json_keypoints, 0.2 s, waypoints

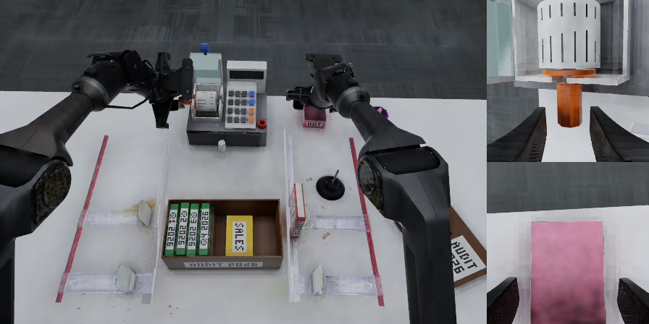R 595 -224 41, 41 -3 -91, -8 -100 0, 73. L 566 109 104, 48 -28 -83, -86 2 -50, 32. Camera 13 -38 692, 54 0 -84, 0 -100 0
{"right": {"points": [546.3, -220.6, 150.9, 598.8, -177.9, 41.4, 591.4, -270.7, 41.3]}, "left": {"points": [508.4, 142.4, 204.5, 543.0, 109.6, 91.3, 588.1, 108.3, 117.5]}}

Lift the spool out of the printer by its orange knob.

{"right": {"points": [552.1, -220.8, 139.8, 604.6, -177.8, 30.3, 597.5, -271.4, 30.3]}, "left": {"points": [511.9, 137.1, 196.9, 545.9, 104.6, 83.5, 591.1, 103.0, 109.5]}}
